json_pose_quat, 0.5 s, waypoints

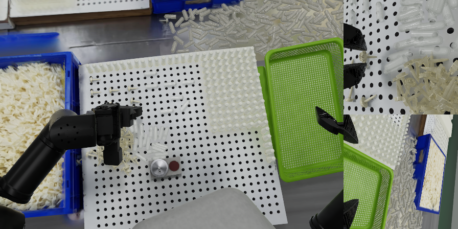R 375 -445 203, 76 30 -58, 36 -93 -1, 92. L 439 127 48, 37 -21 -91, 18 97 -15, 21. Camera 188 20 998, 22 -2 -97, -9 -100 0
{"right": {"position": [0.375, -0.445, 0.203], "rotation": [0.088, -0.874, -0.162, -0.449], "gripper": 0.092}, "left": {"position": [0.439, 0.127, 0.048], "rotation": [0.195, 0.074, 0.974, -0.092], "gripper": 0.021}}

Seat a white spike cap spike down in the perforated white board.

{"left": {"position": [0.438, 0.117, 0.048], "rotation": [0.229, 0.136, 0.961, -0.073], "gripper": 0.010}}
